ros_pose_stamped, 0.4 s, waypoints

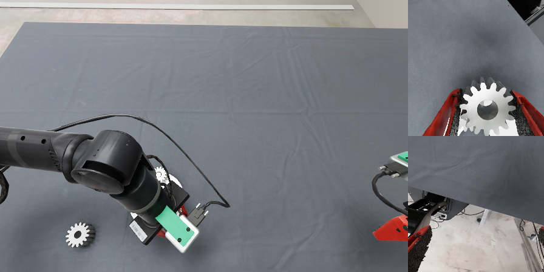R 176 -283 184, -13 1 -99, 28 -96 -5, 98. L 201 108 73, -23 -26 -94, -74 68 -1, 42. Camera 157 60 534, 48 -4 -88, -3 -100 3
right_pose: {position: {x: 0.1762, y: -0.2828, z: 0.1841}, orientation: {x: -0.988, y: -0.140, z: 0.065, w: 0.015}}
right_gripper: {position: 0.0980}
left_pose: {position: {x: 0.2013, y: 0.1082, z: 0.0734}, orientation: {x: 0.395, y: -0.901, z: 0.076, w: 0.162}}
left_gripper: {position: 0.0423}

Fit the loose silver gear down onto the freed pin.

left_pose: {position: {x: 0.2599, y: 0.2362, z: 0.0733}, orientation: {x: 0.414, y: -0.894, z: 0.071, w: 0.157}}
left_gripper: {position: 0.0000}
